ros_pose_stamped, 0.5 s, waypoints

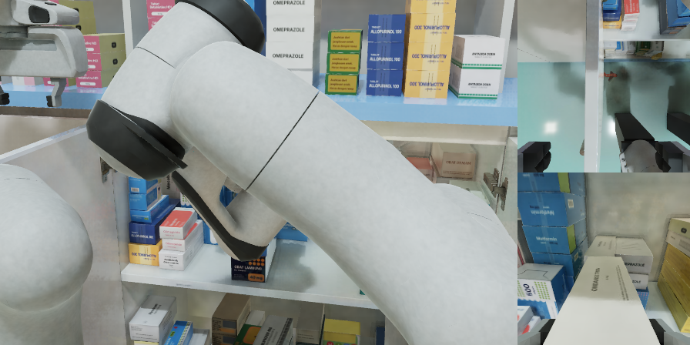R 584 101 220, 89 8 -45, 9 -100 0, 55. L 266 386 436, -1 0 -100, 0 -100 0, 78. Camera -450 -141 563, 93 20 -29, 21 -98 0
right_pose: {position: {x: 0.5845, y: 0.1010, z: 0.2203}, orientation: {x: -0.850, y: -0.040, z: -0.525, w: 0.022}}
right_gripper: {position: 0.0549}
left_pose: {position: {x: 0.2661, y: 0.3857, z: 0.4362}, orientation: {x: -1.000, y: -0.001, z: 0.004, w: 0.001}}
left_gripper: {position: 0.0780}

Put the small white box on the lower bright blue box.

right_pose: {position: {x: 0.5807, y: 0.1011, z: 0.2036}, orientation: {x: -0.850, y: -0.040, z: -0.524, w: 0.023}}
right_gripper: {position: 0.0523}
left_pose: {position: {x: 0.2660, y: 0.3858, z: 0.4362}, orientation: {x: -1.000, y: -0.001, z: 0.004, w: 0.001}}
